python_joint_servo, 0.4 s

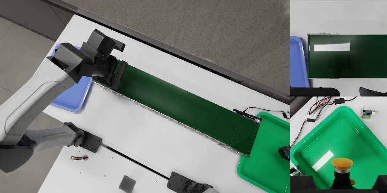R joints -41 103 84 -53 1 4, 276 -512 122, 23 -23 -95, -71 -70 0, 34. L joints -13 82 75 -64 -4 -10, 265 209 171, 33 -2 -94, -4 -100 0, 74. Camera 144 -12 755, 20 11 -97, 40 -92 -2
right.servo_j([-0.719, 1.798, 1.474, -0.921, 0.025, 0.069])
right.gripper.move(0.034)
left.servo_j([-0.234, 1.424, 1.314, -1.122, -0.062, -0.180])
left.gripper.move(0.074)

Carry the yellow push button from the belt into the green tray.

right.servo_j([-0.765, 1.813, 1.336, -0.769, 0.011, 0.022])
right.gripper.move(0.000)
